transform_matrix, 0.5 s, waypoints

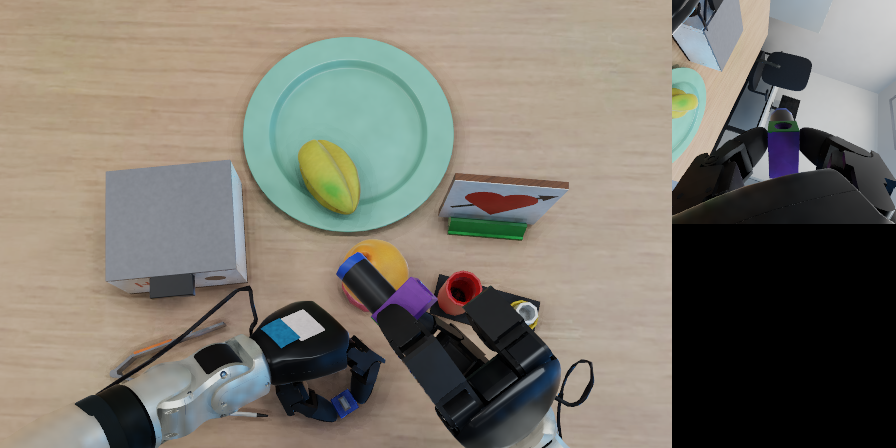R 212 -28 245, 75 66 -7, -15 27 95, 23, tips -7 65 133, -8 96 128, -46 39 61. L 152 16 22, -55 -32 -77, 50 -86 0, 21, tips 2 71 123, 3 99 129, 44 45 57. Camera 145 10 728, 27 1 -96, -1 -100 -2
right matrix: -0.645 -0.147 0.750 0.212 0.702 0.273 0.657 -0.028 -0.302 0.951 -0.073 0.245; gripper: 0.023; thumb: -0.007 0.065 0.133; index: -0.008 0.096 0.128; middle: -0.046 0.039 0.061
left matrix: 0.667 0.504 -0.549 0.152 0.388 -0.864 -0.321 0.016 -0.636 0.000 -0.772 0.022; gripper: 0.021; thumb: 0.002 0.071 0.123; index: 0.003 0.099 0.129; middle: 0.044 0.045 0.057

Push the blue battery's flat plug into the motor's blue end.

right matrix: -0.644 -0.148 0.751 0.212 0.703 0.272 0.657 -0.028 -0.301 0.951 -0.071 0.245; gripper: 0.002; index: -0.008 0.097 0.128
left matrix: 0.664 0.505 -0.551 0.150 0.390 -0.863 -0.322 0.016 -0.638 -0.001 -0.770 0.043; gripper: 0.002
